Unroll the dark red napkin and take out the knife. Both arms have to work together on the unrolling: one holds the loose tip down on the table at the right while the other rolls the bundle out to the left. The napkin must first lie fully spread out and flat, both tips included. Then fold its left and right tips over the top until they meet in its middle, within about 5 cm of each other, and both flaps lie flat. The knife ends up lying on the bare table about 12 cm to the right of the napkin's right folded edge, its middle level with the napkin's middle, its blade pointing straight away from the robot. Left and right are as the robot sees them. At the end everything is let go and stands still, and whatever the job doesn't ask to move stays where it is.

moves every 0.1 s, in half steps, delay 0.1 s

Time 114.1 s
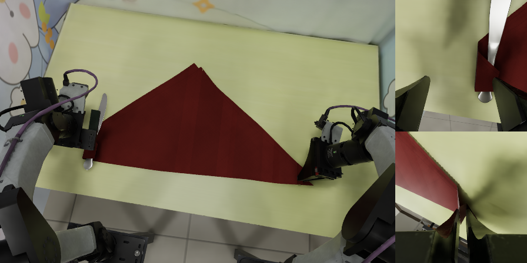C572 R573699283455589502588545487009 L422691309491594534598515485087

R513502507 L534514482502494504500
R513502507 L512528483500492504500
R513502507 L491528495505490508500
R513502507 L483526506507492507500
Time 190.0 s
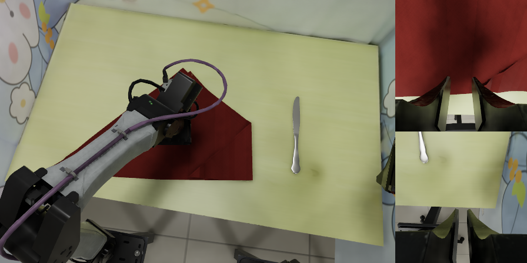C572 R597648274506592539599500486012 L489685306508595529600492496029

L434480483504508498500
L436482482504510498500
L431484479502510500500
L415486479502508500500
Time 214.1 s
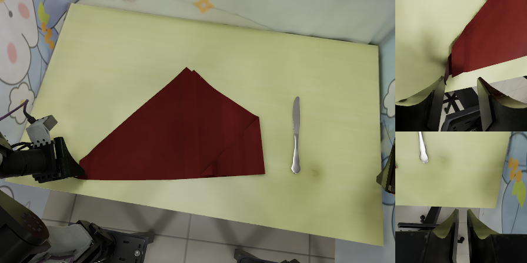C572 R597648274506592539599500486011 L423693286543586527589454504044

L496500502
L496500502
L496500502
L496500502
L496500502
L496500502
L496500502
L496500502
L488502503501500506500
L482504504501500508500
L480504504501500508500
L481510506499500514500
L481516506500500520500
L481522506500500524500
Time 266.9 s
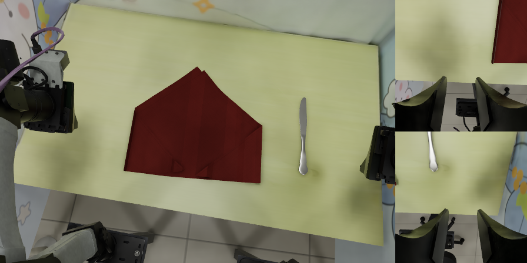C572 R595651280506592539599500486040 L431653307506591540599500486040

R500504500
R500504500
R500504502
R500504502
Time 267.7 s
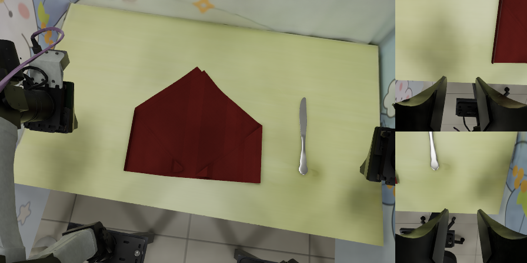C572 R594651280505592539599500486040 L431653307506591540599500486040

hold
hold
hold
hold
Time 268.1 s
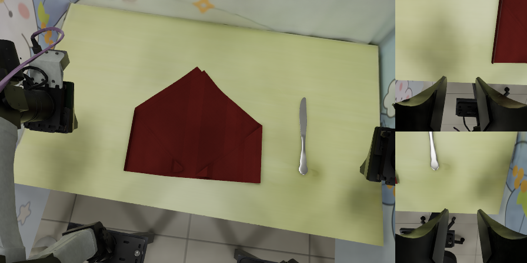C572 R594651280505592539599500486040 L431653307506591540599500486040

hold
hold
hold
hold
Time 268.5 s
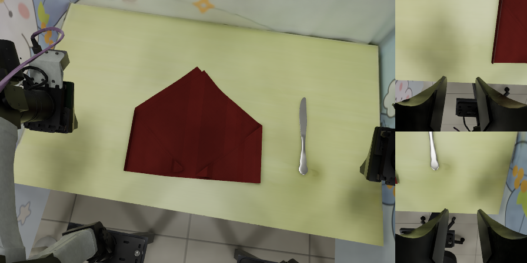C572 R594651280505592539599500486040 L431653307506591540599500486040

done
